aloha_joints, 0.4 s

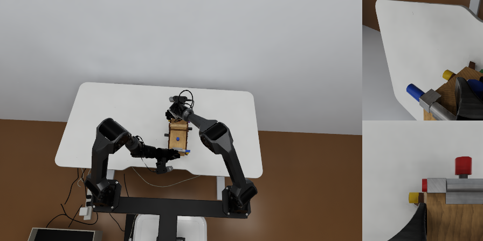R joints 41 132 -100 -20 47 52, 424 -16 162, 36 0 -93, -1 -100 0, 84. L joints -38 116 -30 47 -42 94, 199 -13 139, 16 -70 -70, 2 71 -70, 17. Camera -146 -27 1200, 47 0 -89, 5 -100 2
[-0.667, 2.032, -0.517, 0.813, -0.726, 1.648, 0.17, 0.716, 2.302, -1.738, -0.350, 0.818, 0.911, 0.84]

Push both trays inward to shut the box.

[-0.666, 2.046, -0.526, 0.811, -0.729, 1.658, 0.00, 0.719, 2.300, -1.714, -0.347, 0.806, 0.911, 0.43]
